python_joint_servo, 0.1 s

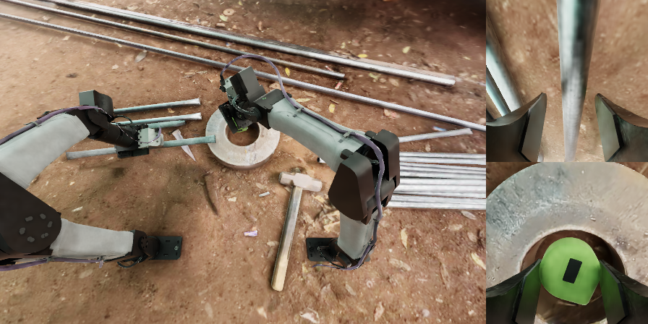R joints 36 127 105 -29 -3 0, 441 28 85, 48 43 -77, 63 -78 -4, 62. L joints 14 101 69 -47 8 97, 349 406 58, 22 -9 -97, -97 -12 -20, 55. Camera 93 1 612, 33 1 -94, 1 -100 0
right.servo_j([0.634, 2.216, 1.831, -0.500, -0.059, -0.003])
right.gripper.move(0.062)
left.servo_j([0.238, 1.765, 1.209, -0.825, 0.145, 1.688])
left.gripper.move(0.055)

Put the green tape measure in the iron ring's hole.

right.servo_j([0.637, 2.281, 1.789, -0.452, -0.076, -0.010])
right.gripper.move(0.045)
left.servo_j([0.237, 1.790, 1.192, -0.797, 0.159, 1.683])
